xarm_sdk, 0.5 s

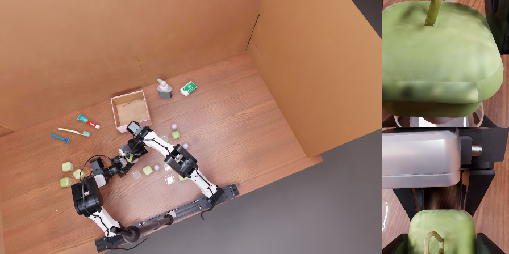R 362 87 79, -18 66 -73, 96 26 0, 45. L 354 109 12, 22 -89 -40, -97 -24 0, 43. Camera 3 -113 1429, 28 -11 -95, -37 -93 0
right.set_servo_cartesian([362.3, 86.7, 79.2, -179.7, -43.0, 105.0])
right.set_gripper_position(425)
left.set_servo_cartesian([353.7, 108.6, 11.9, 179.6, -66.6, -75.4])
left.set_gripper_position(405)

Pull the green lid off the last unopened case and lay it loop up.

right.set_servo_cartesian([363.4, 91.6, 94.8, -179.6, -40.6, 104.3])
right.set_gripper_position(390)
left.set_servo_cartesian([353.6, 113.8, 8.1, 179.1, -65.2, -74.0])
left.set_gripper_position(296)
